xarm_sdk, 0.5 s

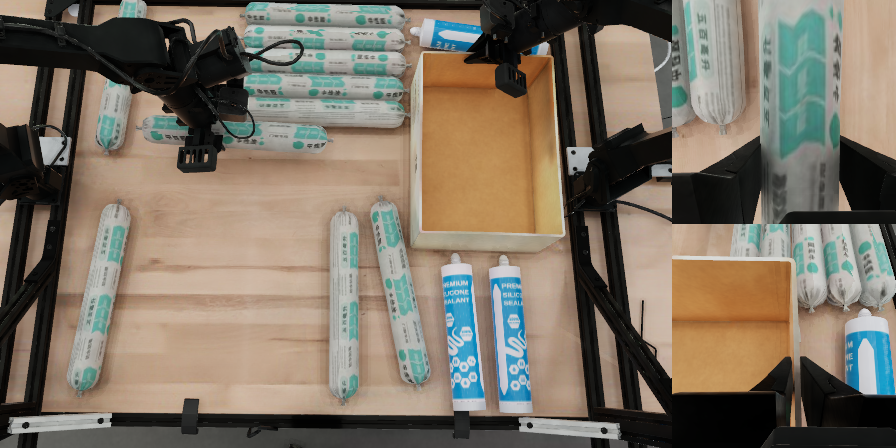R 201 -244 102, 2 63 -78, 100 -3 1, 3. L 73 156 74, -2 -22 -98, -100 3 2, 40. Camera -295 -23 915, 25 -1 -97, 1 -100 1
right.set_servo_cartesian([201.4, -243.6, 101.8, 179.4, -38.8, 88.8])
right.set_gripper_position(35)
left.set_servo_cartesian([72.8, 156.3, 73.7, 179.0, -12.8, -91.7])
left.set_gripper_position(429)

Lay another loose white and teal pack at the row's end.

right.set_gripper_position(0)
left.set_servo_cartesian([76.2, 159.3, 71.9, 179.0, -12.8, -89.7])
left.set_gripper_position(0)
